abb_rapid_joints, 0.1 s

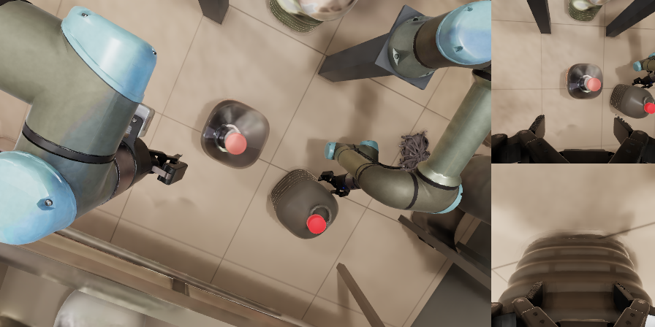R joints -72 23 72 -212 -112 35, -518 -510 137, -52 21 -83, -36 -93 -1, 88. L joints 267 -95 101 -96 -84 -3, -461 170 988, 0 -12 -99, 0 -99 12, 87. Camera -314 85 1531, -18 -14 -97, 43 -90 5
T_ROB_R: MoveAbsJ [-72.1,23.3,71.6,-212.4,-111.9,34.7], vmax, fine, tool0;
T_ROB_R: g_MoveTo 87.6;
T_ROB_L: MoveAbsJ [266.5,-95.1,100.5,-95.7,-83.8,-2.7], vmax, fine, tool0;
T_ROB_L: g_MoveTo 87.0;

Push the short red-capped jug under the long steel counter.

T_ROB_R: MoveAbsJ [-72.8,22.6,71.2,-212.7,-112.0,34.4], vmax, fine, tool0;
T_ROB_L: g_MoveTo 87.1;
